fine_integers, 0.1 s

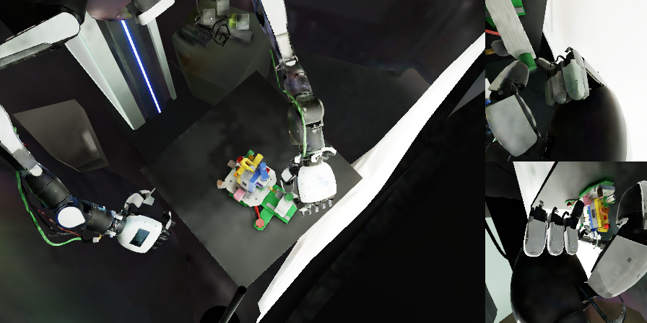R 396 -297 126, -19 88 -44, -96 -7 28, 54, tips 35 114 71, 39 35 78, 22 74 5, 36 74 -9, 47 74 -25. L 627 -25 144, -22 -73 -65, 97 -23 -7, 14, tips 43 -91 73, 42 -48 75, 28 -73 16, 41 -70 3, 56 -67 -11. Camera 691 -271 1244, -19 19 -96, 70 71 0
39601,-29673,12562,-15317,17075,12464,5447,3465,11416,7115,3896,3507,7770,2169,7423,482,3619,7368,-933,4712,7402,-2496,62680,-2517,14446,19308,15771,-9553,1404,4303,-9129,7314,4228,-4803,7549,2787,-7273,1641,4133,-7017,272,5575,-6740,-1149

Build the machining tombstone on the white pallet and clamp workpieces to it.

39601,-29663,12569,-15313,17075,12465,5998,3474,11368,7112,3900,3556,7760,2169,7423,481,3618,7367,-933,4710,7401,-2498,61700,-2910,14449,19868,15188,-10029,476,4304,-9174,7328,4226,-4828,7539,2788,-7273,1642,4133,-7017,272,5579,-6740,-1144
